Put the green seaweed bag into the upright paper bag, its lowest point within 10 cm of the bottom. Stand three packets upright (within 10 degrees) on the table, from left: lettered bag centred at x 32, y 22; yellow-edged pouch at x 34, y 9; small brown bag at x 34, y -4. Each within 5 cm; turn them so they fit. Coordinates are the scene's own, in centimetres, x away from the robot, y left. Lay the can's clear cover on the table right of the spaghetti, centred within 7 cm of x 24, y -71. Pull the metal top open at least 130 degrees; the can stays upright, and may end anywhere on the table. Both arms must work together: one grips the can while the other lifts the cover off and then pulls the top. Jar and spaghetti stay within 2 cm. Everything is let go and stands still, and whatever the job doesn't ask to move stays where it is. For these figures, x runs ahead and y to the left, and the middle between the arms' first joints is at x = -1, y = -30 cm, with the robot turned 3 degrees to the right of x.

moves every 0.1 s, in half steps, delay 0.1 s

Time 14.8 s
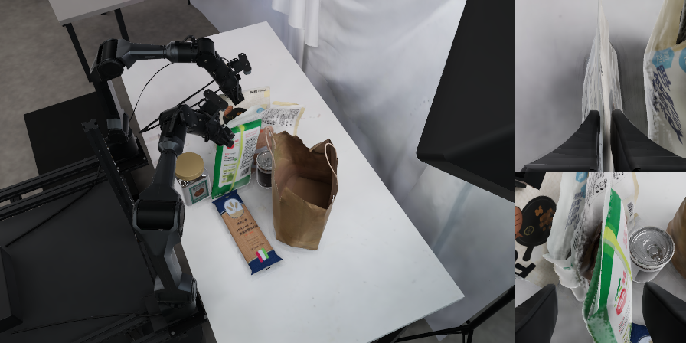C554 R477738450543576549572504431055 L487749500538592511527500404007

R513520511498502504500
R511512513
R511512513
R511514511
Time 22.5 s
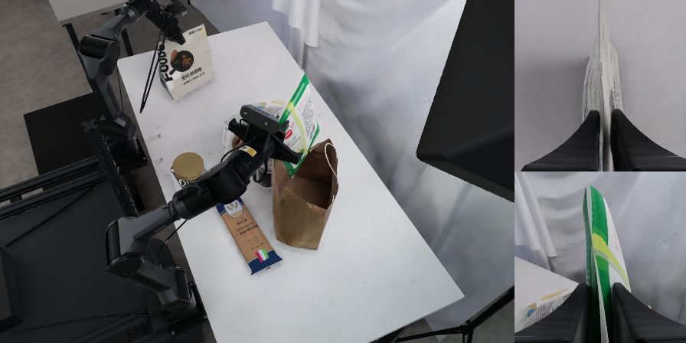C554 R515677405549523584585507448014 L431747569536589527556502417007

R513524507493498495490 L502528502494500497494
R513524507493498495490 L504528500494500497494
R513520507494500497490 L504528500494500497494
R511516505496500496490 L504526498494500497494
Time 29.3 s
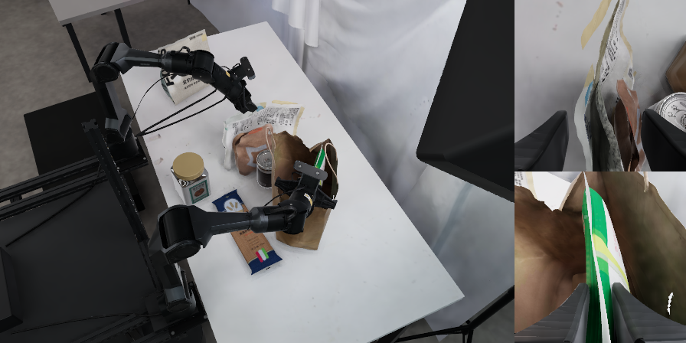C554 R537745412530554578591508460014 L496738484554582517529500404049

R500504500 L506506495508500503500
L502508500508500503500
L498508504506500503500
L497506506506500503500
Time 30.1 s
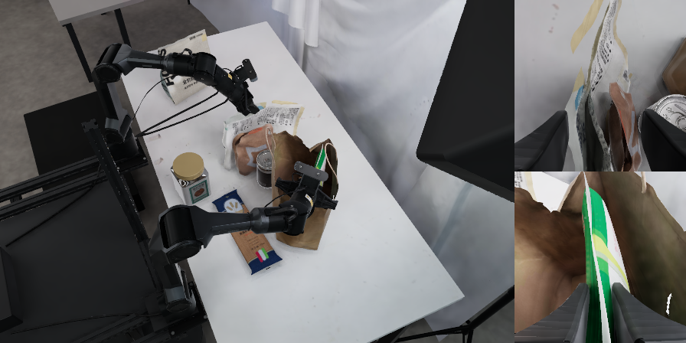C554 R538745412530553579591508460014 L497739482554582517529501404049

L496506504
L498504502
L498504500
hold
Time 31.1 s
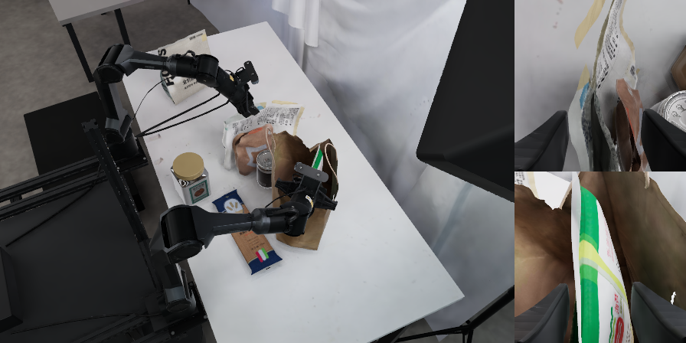C554 R537746412529554579591510461042 L497742484550584518528504404049

R496480478 L521530514488506505500
R490470459 L525530514488506503500
R485460445 L527528512490506501500
R481456446 L527524510494504499500
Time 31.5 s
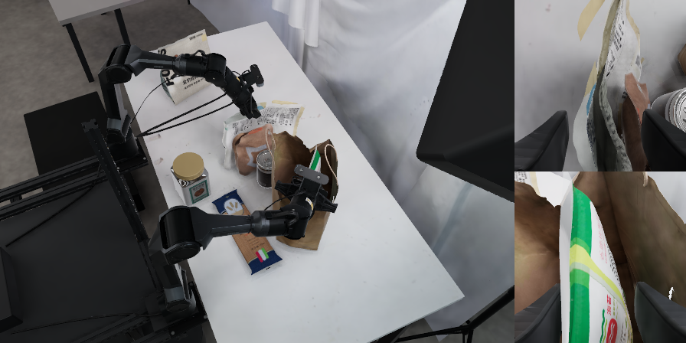C554 R536745408528554580592510461045 L499749487545588513526500404049

R480458454 L526516504496502496500
R485468471 L522504502495502494500
R488472477 L518502502495502494500
R488474479 L518500502497500494500
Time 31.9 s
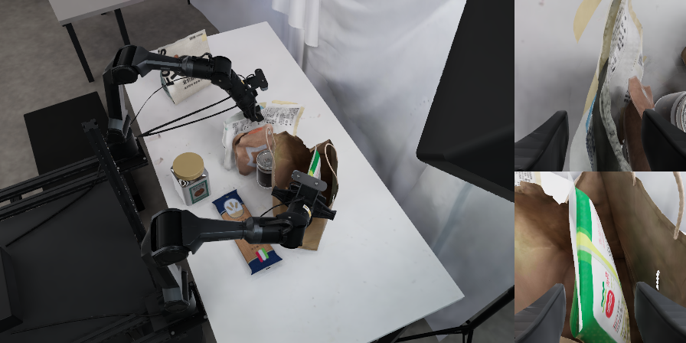C554 R534741402528554580592510461045 L501754488543590511525499403049

R490472477 L518500502497500492500
R490472479 L518500502497500494500
R490474481 L516500502497500494500
R492474483 L514502503
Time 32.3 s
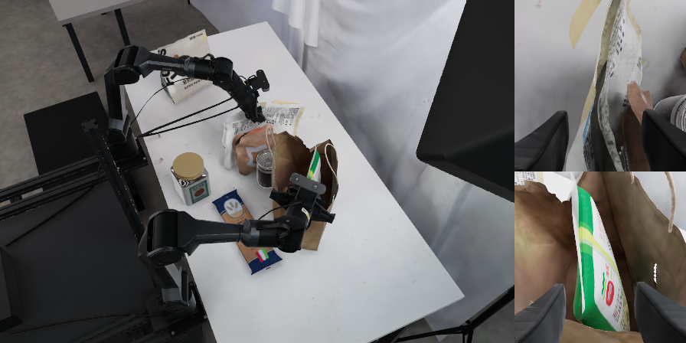C554 R533739398528554580591511461045 L502755488544589510525499403049

R493474485 L514500505497500494500
R493474487 L514498505497500494500
R495476490 L512496503497500494500
R497478494 L510496503
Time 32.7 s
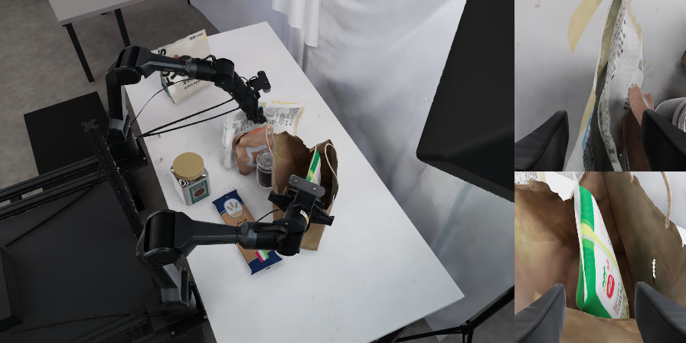C554 R532738396527554580591511461045 L503756488544589510525499403049

R500480496 L508494501
R500480496 L508494501
R500480498499502494500 L508494501
R500482498 L506496501
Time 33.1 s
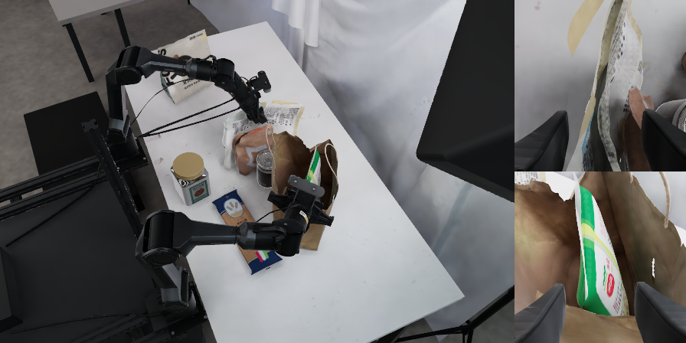C554 R532737396527554580591511461045 L504756488544589510525499403049

R500490500 L504496502
R500496500 L502496500
hold
hold
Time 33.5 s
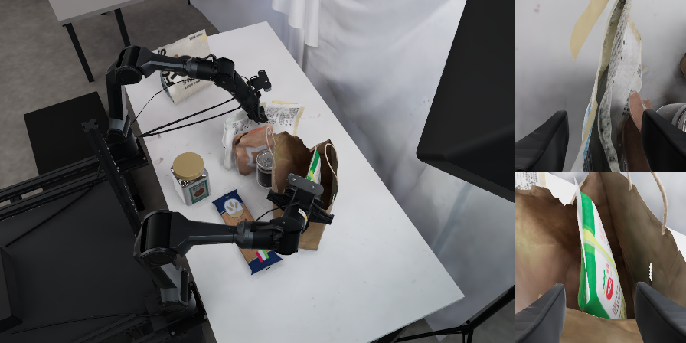C554 R532735396529553579591509461045 L504756488546589510525497403049

hold
L500498500500500500460
L500498500500500500460
L500498500500500500464
L500498500500500500478
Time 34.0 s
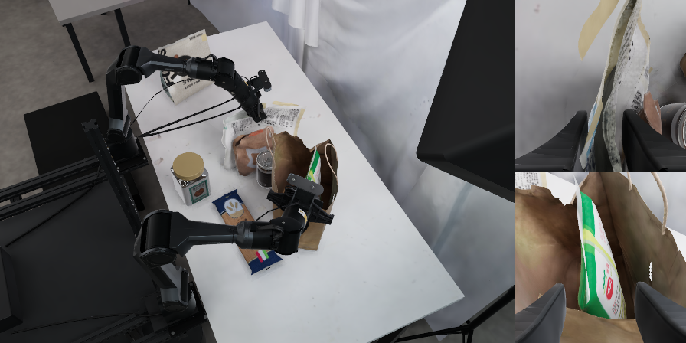C554 R532735396529553579591509461045 L504756488545589509525497403022

L500498500500500500480
L500498500500500500481
L500498500500500500481
R487502491498510500500 L502482518
R476504482496518500500 L503468536
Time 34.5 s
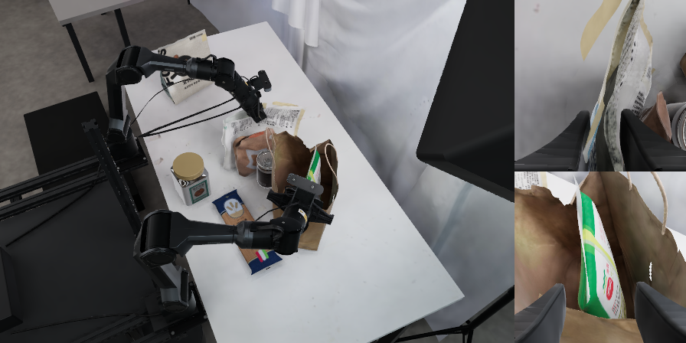C554 R531735395529553579591509460045 L504756488545589509525497403020

R461508468494532501500 L499462558
R452512458492542501500 L497466571
R445514453492548501500 L485476574500498500490
R445516451492548501500 L475482573500496500490
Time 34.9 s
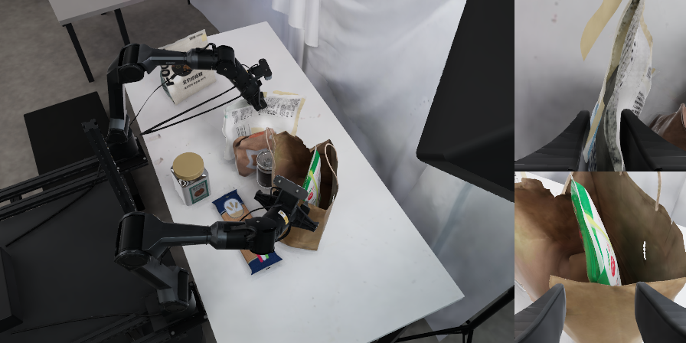C554 R524735390542556571583507445045 L505751498545589509526497403020

R445516449492550499500 L460486566502494500490
R447516447492550499500 L447486559502492500490
R447518445490550499500 L439490554502490500490
R448520443488548501500 L437492552502488498490
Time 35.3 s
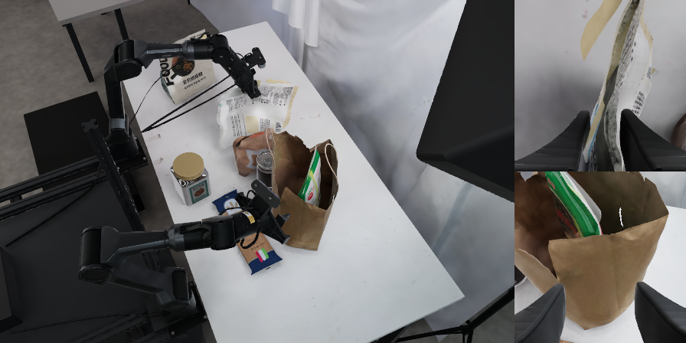C554 R515737384558558557569503427045 L499750508544589511529498404020

R460532441480528502500 L437492552502486498490
R472544440472510501500 L439490552504486496490
R481556452464490503500 L438490550504486496490
R482562459461478508500 L439490552504488496490
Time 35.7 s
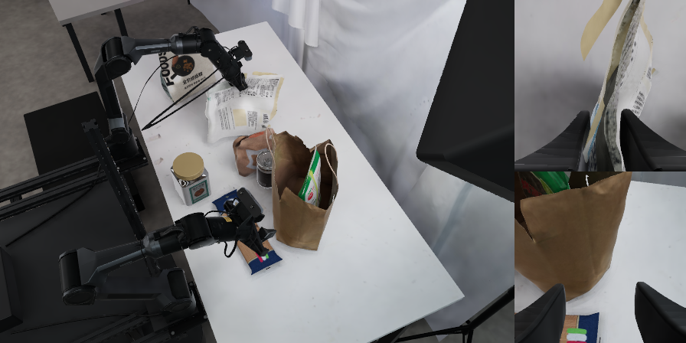C554 R507741374566564539555494416045 L487750517541590515537499407020

R486562461459470508500 L439490552504488498490
R487562465461468508500 L439492552504488498490
R487560467463466508500 L438492550504486498490
R489564467461466512500 L436494550504486496490
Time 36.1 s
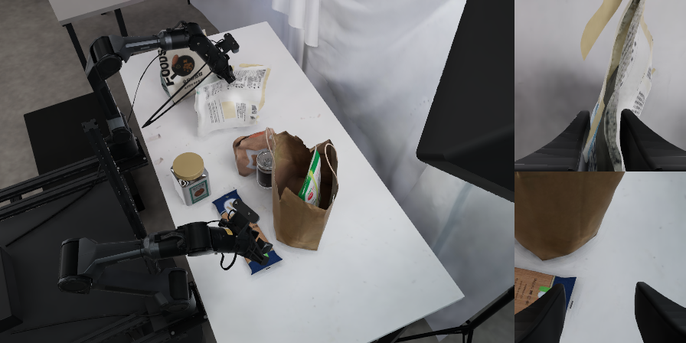C554 R504749366561573533566478428045 L476750526539590520544500410020

R489566467461466512500 L437492552504486496490
R489566467461468514500 L439492552504488496490
R488568463461468512500 L438492550504488498490
R488568461459468512500 L438494550504488498490
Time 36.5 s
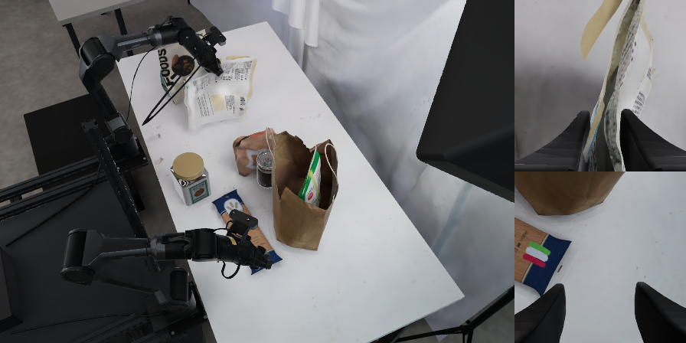C554 R503757360553581527578467446045 L465749534538590523551501414020

R488568459459468512500 L438496550504488498490
R488564461461470512500 L440498548504488498490
R493548471471478509500 L459496534504492498490
R496542474474480506500 L466500527504494498490
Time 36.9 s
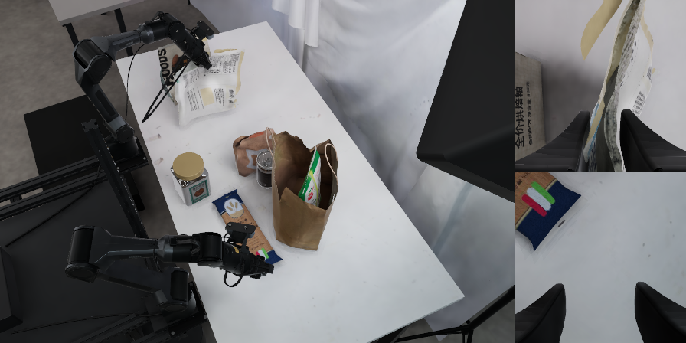C554 R501766353545588517587462467045 L454750542535590527557502418020

R498540476476480506500 L472504525504494498490
R496542478477480508500 L472508523504494498490
R496536482480484506500 L478506520504494496490
R497530484484488505500 L487508513
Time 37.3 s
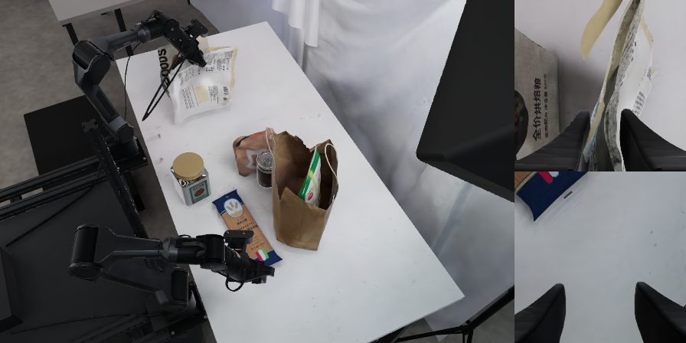C554 R500770349542590512590461478045 L450751546534590528559503419020

R499526486486488505500 L497510506
R499526488486490505500 L500512504
R497524490488490505500 L500512504
R497524490488490505500 L500512504
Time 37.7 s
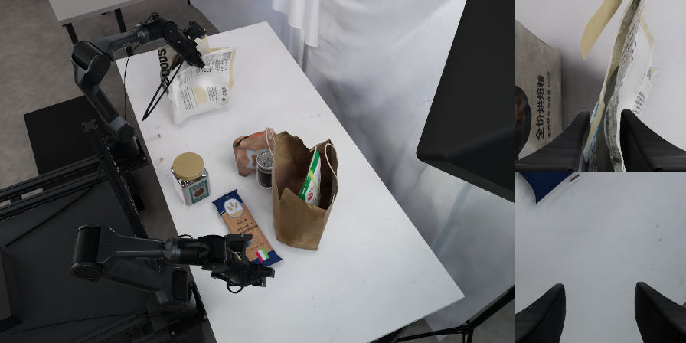C554 R500772347540591507591461487045 L448754547534589529560503420020

R497524490488492505500 L498514504
R497522490490492505500 L500510504
R497518494494494505500 L500506502
R498514496496496504500
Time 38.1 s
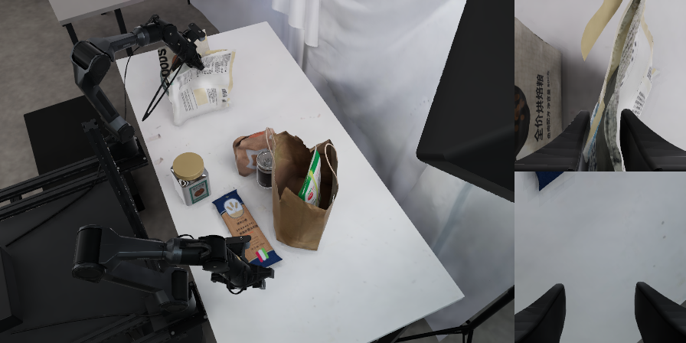C554 R500774345540592504592461492045 L448756547535589529560503420020

R500512498
R498512498
R498512498
R498510498
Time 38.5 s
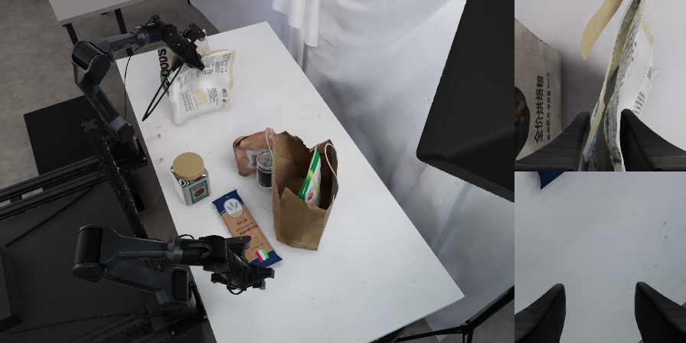C554 R500775345539592504592461493045 L448756547535589530560503420020

R500506498
hold
hold
hold
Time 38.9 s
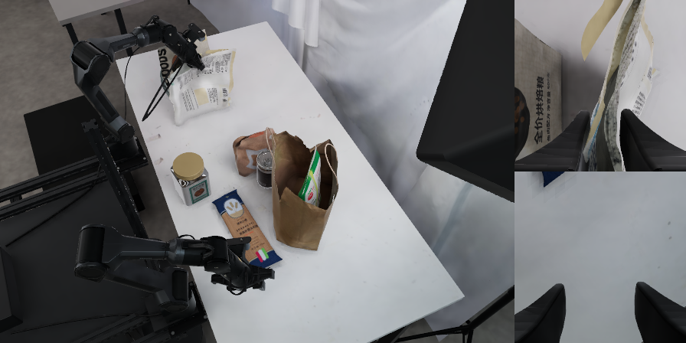C554 R500776345538592504592462494045 L448756547535589530560503420020

L500498500500500502531
L500498500500500502531
L500496500500500500524
L500494500500500502506
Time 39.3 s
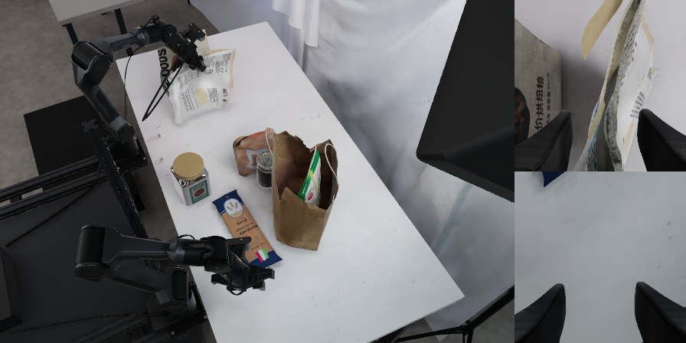C554 R500776345538592504592462494045 L448756547536588530560503420046

L489474491
L480456482
L471436467
L470426455
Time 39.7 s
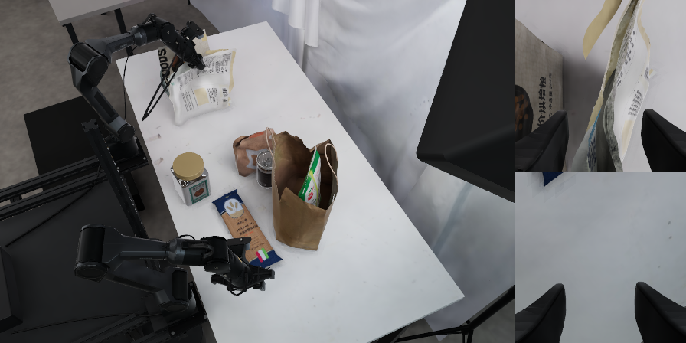C554 R500776345538592504592462494045 L447751546536588531560503420049

L488448441498502502500
L512472431498506502500
L529498427496506502500
L537512428496506502500
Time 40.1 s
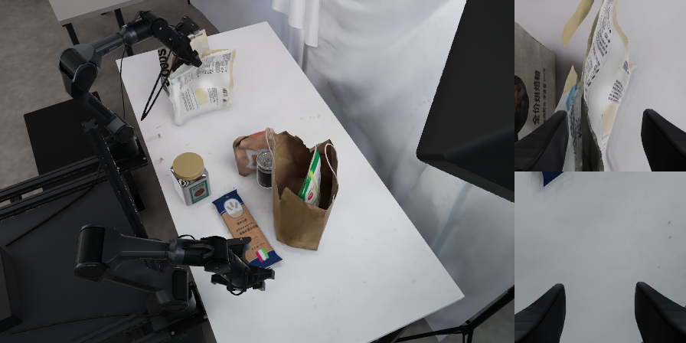C554 R500776345538592504592462494045 L446742539538587531559502419049

L537520428496504502500
L538518430498504502500
L540516434500504500500
L542512436502506500500
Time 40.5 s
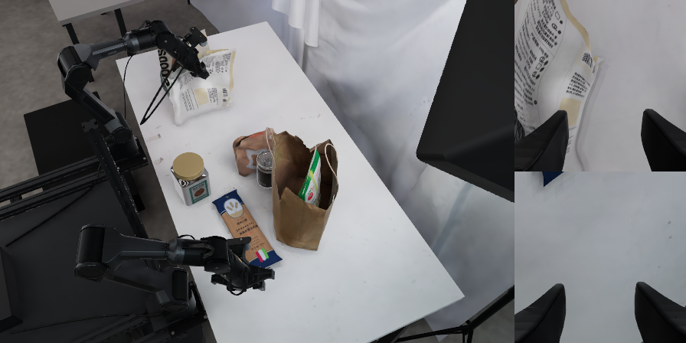C554 R500776345538592504592462494045 L454745525539588527556500417049

L544514436502506498500
L546516435
L546520435502504500500
L546522435502504502500
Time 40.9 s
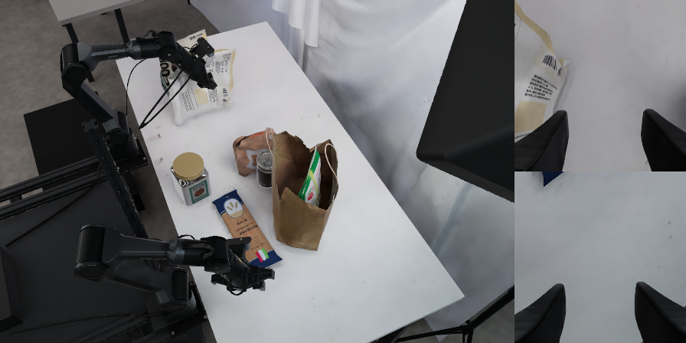C554 R500776345538592504592462494045 L461745515543587526553499415049

L546520437502506502500
L546520437502506502500
L550516437502506500500
L552514435502506498500
